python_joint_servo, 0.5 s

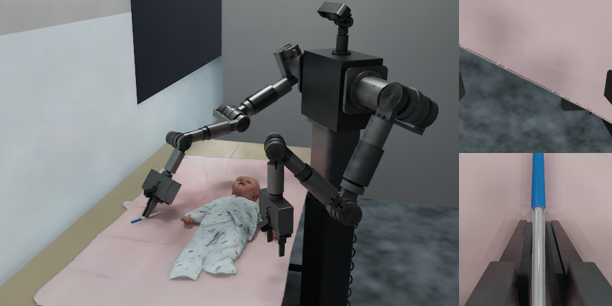R joints 157 -102 -109 -21 16 51 -4, 749 -58 20, 57 22 -79, 36 -93 0, 7. L joints -116 -87 106 -110 -13 135 -21, 445 423 94, -3 1 -100, -2 -100 -1, 80. Camera 1019 1623 870, -31 -89 -34, -94 33 0
right.servo_j([2.741, -1.775, -1.908, -0.365, 0.272, 0.884, -0.067])
right.gripper.move(0.007)
left.servo_j([-2.017, -1.521, 1.853, -1.917, -0.225, 2.351, -0.364])
left.gripper.move(0.080)

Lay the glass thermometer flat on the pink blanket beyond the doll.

right.servo_j([2.739, -1.777, -1.908, -0.365, 0.272, 0.886, -0.067])
right.gripper.move(0.022)
